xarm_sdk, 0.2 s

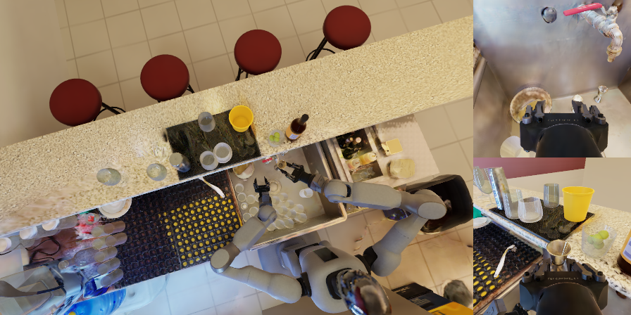R 561 71 681, 67 56 -49, 64 -77 0, 31. L 555 146 326, 73 -16 -66, -22 -97 -1, 54. Camera 449 338 1949, 17 -5 -98, -29 -96 0
right.set_servo_cartesian([560.7, 71.1, 681.4, 180.0, -60.4, 40.0])
right.set_gripper_position(261)
left.set_servo_cartesian([554.6, 146.0, 326.4, -179.3, -48.6, -13.4])
left.set_gripper_position(454)

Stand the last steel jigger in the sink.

right.set_servo_cartesian([560.1, 59.6, 669.1, 180.3, -60.0, 38.3])
right.set_gripper_position(0)
left.set_servo_cartesian([554.4, 151.8, 338.0, -179.1, -49.0, -13.1])
left.set_gripper_position(460)
